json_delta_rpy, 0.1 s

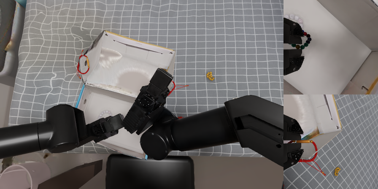R 468 -42 219, 53 -33 -78, -57 -82 -5, 6. L 318 171 80, 17 -18 -97, -90 -43 -8, 11. Camera 304 2 868, 20 5 -98, 2 -100 -5

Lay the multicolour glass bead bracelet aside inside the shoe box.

{"right": {"position": {"x": 0.8, "y": 1.1, "z": -0.1}, "grip": 0.23}, "left": {"position": {"x": 0.3, "y": 0.1, "z": 0.1}, "grip": 0.00}}
